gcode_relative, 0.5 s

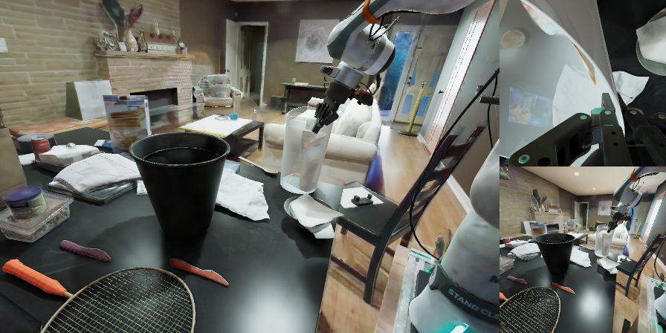R 461 -324 297, 32 17 -93, -71 70 -11, 6. Camera 159 505 522, 52 -74 -41, -80 -59 6

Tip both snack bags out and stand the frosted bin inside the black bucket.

G91 G1 X14.9 Y-9.8 Z106.9 A14.5 B1.9 C-14.3 S0.4
